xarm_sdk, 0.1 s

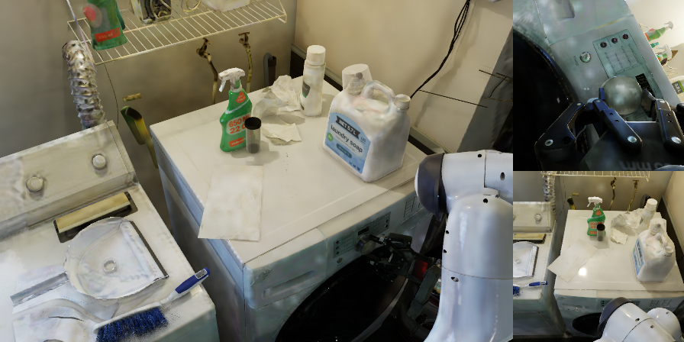R 435 -128 10, 74 67 5, 24 -34 91, 52. Camera -90 392 925, 68 -25 -69, -35 -94 0
arm.set_servo_cartesian([435.4, -128.0, 9.8, 86.6, -24.5, 133.4])
arm.set_gripper_position(499)

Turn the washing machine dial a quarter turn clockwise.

arm.set_servo_cartesian([435.0, -125.2, 12.8, 86.4, -24.6, 134.2])
arm.set_gripper_position(657)
